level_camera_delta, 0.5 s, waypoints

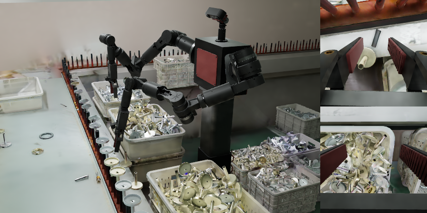R -296 711 2148, 2 100 2, -34 -1 94, 86. L -232 841 1670, -22 97 -4, -20 -1 98, 45. Camera 935, 0 34 94, 100 0 0

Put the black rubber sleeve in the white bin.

R500500500 L503509504499507498496
